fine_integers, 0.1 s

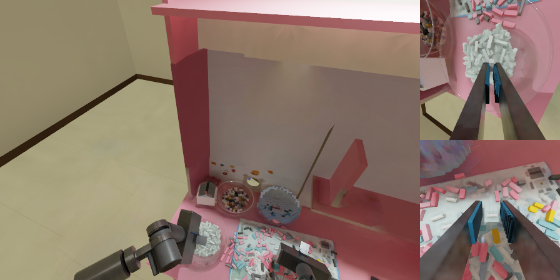R 339 -318 33, 56 -30 -77, -48 -88 -1, 25. L 360 48 87, 28 -28 -92, -92 21 -34, 5. Base. Camera 57 0 840, 75 1 -66, 0 -100 -1
33918,-31752,3305,27268,-7041,9755,2479,36032,4768,8665,-18397,24031,-6234,498,0,0,0

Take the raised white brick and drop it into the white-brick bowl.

33918,-31752,3305,27268,-7041,9755,2494,36008,4788,8651,-18411,24028,-6218,389,-13,-2,-1
